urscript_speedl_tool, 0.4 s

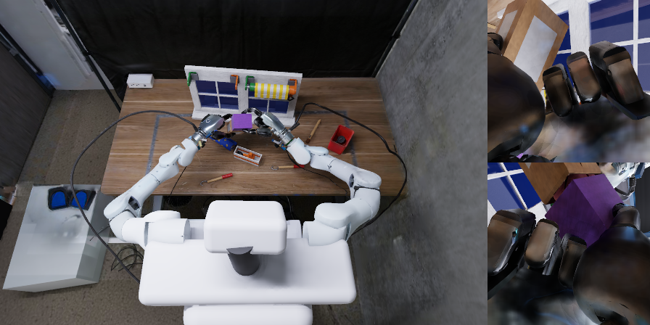R -11 1030 726, -98 18 4, 4 45 -89, 58, tips -29 -128 246, -28 -202 247, -5 -142 145, 20 -138 143, 37 -147 131. L -67 1133 770, 67 69 26, 4 -38 92, 50, tips -46 138 233, -48 201 231, -20 155 132, 0 156 130, 15 166 116. Camera 1308, -1 89 46, 100 2 0

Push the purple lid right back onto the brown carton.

speedl(in_tool([-0.004, -0.001, -0.002, 0.00, 0.00, 0.00]), a=5) # right
rq_move(157) # right
set_thumb([0.000, 0.000, 0.000]) # right
set_index([0.000, 0.000, 0.000]) # right
set_middle([0.000, 0.000, 0.000]) # right
set_ring([0.000, 0.000, 0.000]) # right
set_little([0.000, 0.000, 0.000]) # right
speedl(in_tool([0.001, 0.001, 0.000, 0.00, 0.00, 0.00]), a=5) # left
rq_move(175) # left
set_thumb([0.000, 0.000, 0.000]) # left
set_index([0.000, 0.000, 0.000]) # left
set_middle([0.000, 0.000, 0.000]) # left
set_ring([0.000, 0.000, 0.000]) # left
set_little([0.000, 0.000, 0.000]) # left
